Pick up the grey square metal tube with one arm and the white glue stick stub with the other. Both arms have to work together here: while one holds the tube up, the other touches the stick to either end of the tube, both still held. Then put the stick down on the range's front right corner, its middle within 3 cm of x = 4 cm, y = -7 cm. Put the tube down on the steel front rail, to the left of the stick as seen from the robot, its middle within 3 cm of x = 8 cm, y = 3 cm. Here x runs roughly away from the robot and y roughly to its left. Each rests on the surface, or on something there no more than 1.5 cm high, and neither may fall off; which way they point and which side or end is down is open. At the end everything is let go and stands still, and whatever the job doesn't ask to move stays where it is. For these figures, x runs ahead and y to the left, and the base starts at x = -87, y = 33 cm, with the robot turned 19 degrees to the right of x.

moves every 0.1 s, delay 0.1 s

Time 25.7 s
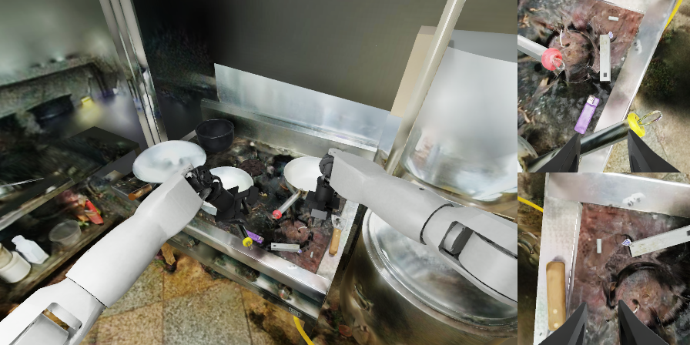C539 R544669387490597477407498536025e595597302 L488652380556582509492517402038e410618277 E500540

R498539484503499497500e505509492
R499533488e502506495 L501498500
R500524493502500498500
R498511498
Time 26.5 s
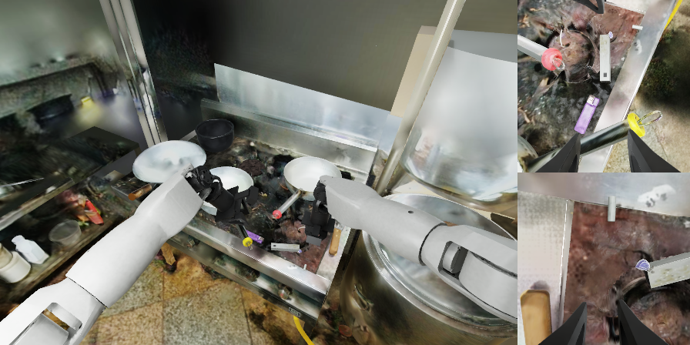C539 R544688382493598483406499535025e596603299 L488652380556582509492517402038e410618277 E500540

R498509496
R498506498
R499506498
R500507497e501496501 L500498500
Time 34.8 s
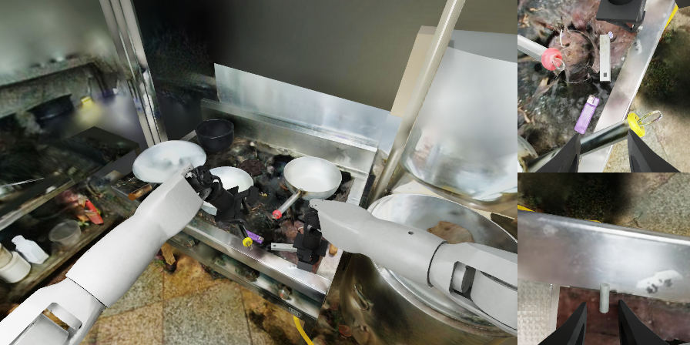C539 R536697367494598483406500535025e601607294 L488652380556582509492517402038e410618277 E500540

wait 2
L500498500
R499499500
R499499500500500500475 L500498500
R499499500500500500475 L500498500
R497499501500500501487
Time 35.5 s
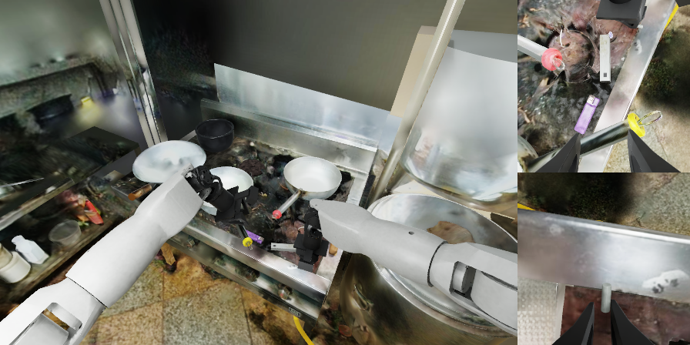C539 R537697367495598482406502535009e601607294 L488652380556582509492517402038e410618277 E500540

R495499501501500501495
R495499501501500501495
R496499501501500501495 L500498500
R496499501 L500498500
R496499501 L500498500
R496499501
R496499501
R496499501
R495499501
R496499501 L500498500
R495499501 L500498500
R496499501
R496499501
R496499501
R496499501
R496499501 L500498501
R496499501
R496499501 L500498500
R496499501 L501498499
R496499501
R496499501
R495499501
R496499501
R495499501
R496499501
R496499501
R496499501
R496499501
R497487503500502502496
R499476504499504502496
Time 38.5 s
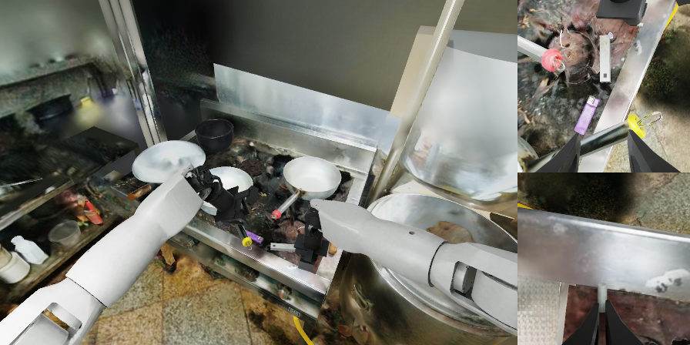C539 R537697367495598482407502536005e601607294 L488652380556582509492517402038e410618277 E500540

R505475504495509501496
R510478507493513500496
R513485508493517500496
R513490503492517500496
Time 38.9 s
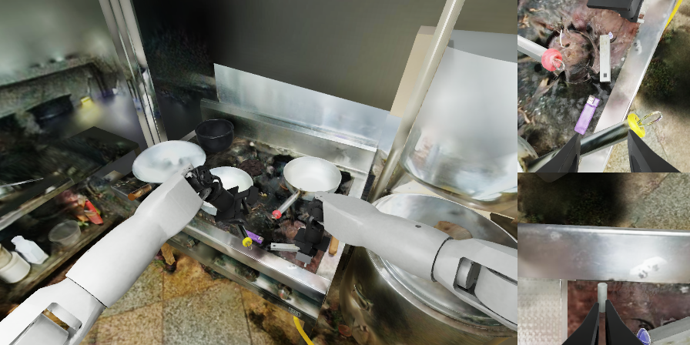C539 R537691368489597477412501548005e602606295 L488652380556582509492517402038e410618277 E500540

R512491501491517501496
R512493500490517501496
R513494501490517501496
R512493501490517501496
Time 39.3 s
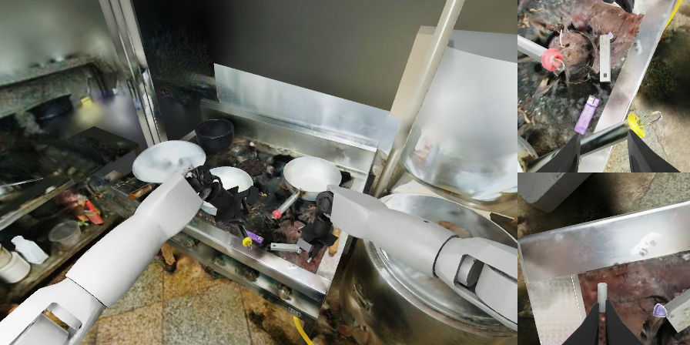C539 R540688369480593470427507568005e602606295 L488652380556582509492517402038e410618277 E500540

R511492500490517501496
R510492500491517501496
R511492500491517501496 L500499500
R513492500490517501496e506493501 L501500500
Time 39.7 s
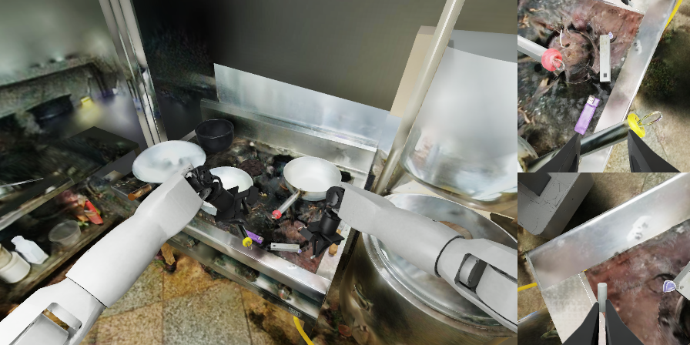C539 R544687369470589465445514583005e602607294 L488652380556582509492517402038e410618277 E500540

R513492500490517501496e506493501 L510506500502499503500
R514491503491517500496 L520513499503498506500
R510488504492515501496 L531519497504498507500
R508490501493512502496 L538520495504500507500
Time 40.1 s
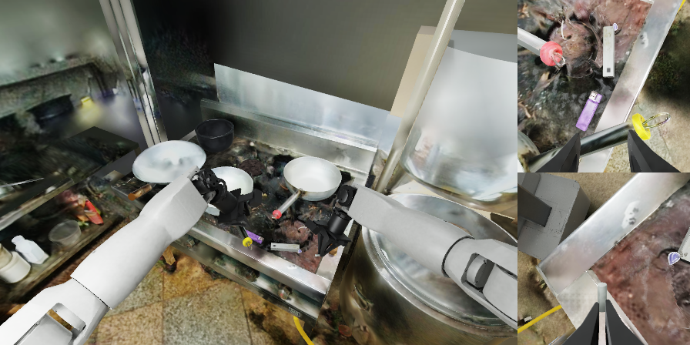C539 R548685370461584463467525591005e604606293 L490656380550586513493519402038e412619277 E500540

R507493499493511502496 L536519496504499507500
R508494498493511501496 L534520497504498507500
R508494499493511501496e507494499 L534519498505498507500
R508492500493511502496e508493500 L535520497505499507500
